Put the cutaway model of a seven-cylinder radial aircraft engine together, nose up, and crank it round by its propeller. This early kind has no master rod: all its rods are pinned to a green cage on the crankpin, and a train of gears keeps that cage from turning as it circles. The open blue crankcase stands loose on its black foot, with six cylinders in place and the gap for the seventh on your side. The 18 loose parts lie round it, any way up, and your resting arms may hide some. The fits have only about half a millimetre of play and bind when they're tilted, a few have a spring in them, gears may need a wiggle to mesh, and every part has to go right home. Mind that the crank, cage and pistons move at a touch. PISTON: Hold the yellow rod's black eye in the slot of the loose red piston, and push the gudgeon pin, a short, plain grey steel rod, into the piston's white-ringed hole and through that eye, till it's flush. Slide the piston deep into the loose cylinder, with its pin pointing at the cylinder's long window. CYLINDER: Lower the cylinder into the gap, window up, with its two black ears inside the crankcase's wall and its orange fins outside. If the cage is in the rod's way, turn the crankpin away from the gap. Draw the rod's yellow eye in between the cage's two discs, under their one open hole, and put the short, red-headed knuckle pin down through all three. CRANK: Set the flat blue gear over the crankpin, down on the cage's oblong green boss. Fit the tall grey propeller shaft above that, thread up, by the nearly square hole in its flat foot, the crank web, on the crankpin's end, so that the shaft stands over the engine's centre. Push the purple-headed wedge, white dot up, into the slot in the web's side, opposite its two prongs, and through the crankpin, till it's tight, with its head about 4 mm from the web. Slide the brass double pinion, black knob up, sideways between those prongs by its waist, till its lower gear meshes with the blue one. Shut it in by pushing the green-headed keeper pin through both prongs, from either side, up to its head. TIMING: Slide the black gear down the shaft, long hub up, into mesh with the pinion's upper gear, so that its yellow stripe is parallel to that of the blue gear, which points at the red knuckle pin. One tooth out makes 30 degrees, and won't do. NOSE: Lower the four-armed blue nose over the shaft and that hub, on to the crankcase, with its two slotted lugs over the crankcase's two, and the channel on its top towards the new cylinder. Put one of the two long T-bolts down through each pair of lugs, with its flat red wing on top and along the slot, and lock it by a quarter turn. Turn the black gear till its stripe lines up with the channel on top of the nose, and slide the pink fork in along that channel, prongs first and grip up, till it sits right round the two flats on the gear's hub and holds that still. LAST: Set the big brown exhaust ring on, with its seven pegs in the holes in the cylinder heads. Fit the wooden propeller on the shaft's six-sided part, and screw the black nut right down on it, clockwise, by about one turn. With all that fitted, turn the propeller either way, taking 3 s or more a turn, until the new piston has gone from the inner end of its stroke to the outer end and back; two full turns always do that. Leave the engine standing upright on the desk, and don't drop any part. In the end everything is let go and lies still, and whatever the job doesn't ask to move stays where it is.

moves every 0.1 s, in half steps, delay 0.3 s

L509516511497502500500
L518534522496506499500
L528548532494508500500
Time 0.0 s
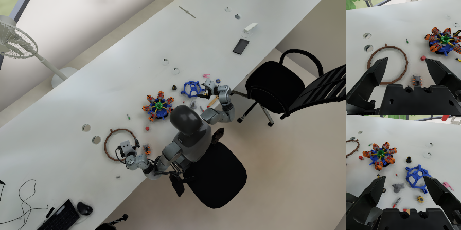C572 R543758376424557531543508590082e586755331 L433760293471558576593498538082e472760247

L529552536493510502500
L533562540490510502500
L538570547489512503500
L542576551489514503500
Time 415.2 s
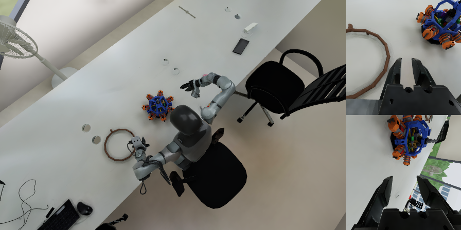C572 R516769384422562498438422497051e574712358 L447787300482563576593485534021e461718249

R503504497 L538542390500458520500
L539538399500462517500
L537536406500466514500
L533532413497472511500
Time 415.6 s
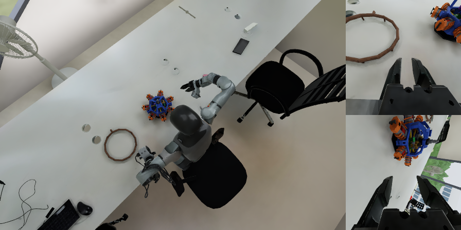C572 R517771383423563497437423498051e574712358 L452794284455556570581493558021e465728241

L532530420499474510500
L523518447497486506500
L518510470496496502500e528504485
L515504484494502497500e511492491
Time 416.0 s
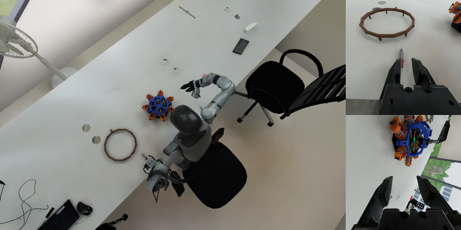C572 R517771383423563497437423498051e574712358 L456800270436549560568498574021e474739234

L517506488494500494500
L515506490496500493500
L518506490496500493500
L515504490497500494500
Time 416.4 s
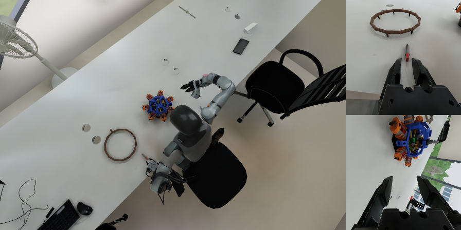C572 R517771383423563497437423499051e574712358 L456800267433547558566501575021e478741232

L510504493
L506502497
L504502498
hold
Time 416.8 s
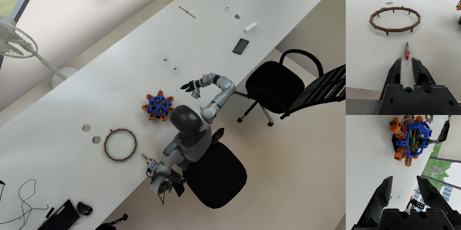C572 R517771383423563497437423499051e574712358 L458801267434549557566500575021e478741232

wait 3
L497502503
L494506506500502500500
L492508509
L489510506499502499500
L490510504
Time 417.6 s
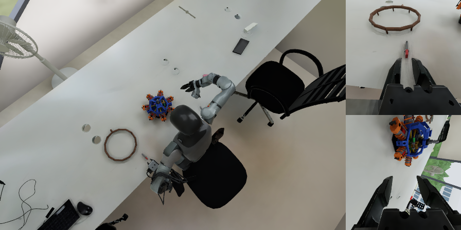C572 R517771383423563497437423499051e574712358 L458801267435550558566500575021e478741232

L489510503499502499500
L487508505
L486508506499502499500
L489508503
